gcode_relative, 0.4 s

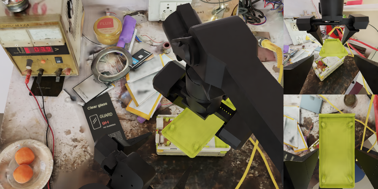R 310 -97 144, 7 -14 -99, -67 -74 6, 73. L 231 -28 160, 73 -65 -22, -66 -75 3, 86. Camera 65 12 683, 48 1 -88, 2 -100 0

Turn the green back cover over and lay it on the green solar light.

T1 G91 G1 X0.0 Y0.0 Z0.0 A0.0 B0.0 C0.0 S67.5
T2 G91 G1 X19.2 Y-15.8 Z-9.2 A-2.1 B-1.1 C0.3 S86.0
